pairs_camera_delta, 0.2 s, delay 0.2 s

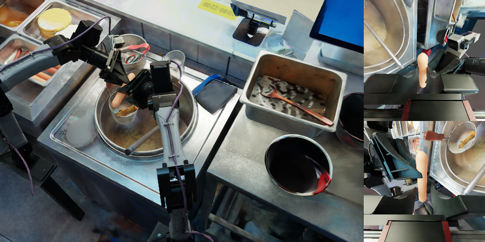R -188 -92 1125, -65 -24 72, 48 61 63, 41. L -191 -134 1153, 84 38 38, 51 -30 -81, 19. Camera 1218, 0 -51 -86

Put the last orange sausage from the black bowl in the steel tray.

R: position x=+91 y=+43 z=-56 rotation rx=-2.3 ry=+10.5 rz=-3.4 grip=+6 | L: position x=-109 y=-53 z=+12 rotation rx=-3.2 ry=-13.5 rz=-5.9 grip=-19
